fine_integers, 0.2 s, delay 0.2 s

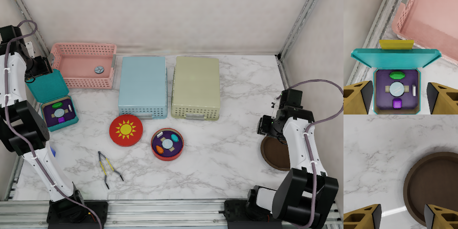R 256 -378 127, 32 -9 -94, -27 -96 0, 46. L 467 479 202, 44 14 -89, 38 -92 4, 55. Camera -170 -2 969, 51 -2 -86, -1 -100 1
25643,-37786,12684,30230,-4175,5118,4553,46713,47865,20223,-29383,-5939,-7285,5503

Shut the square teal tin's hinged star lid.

25626,-37814,12683,30223,-4189,5092,4522,48476,49201,21338,-28538,-5728,-8572,5630
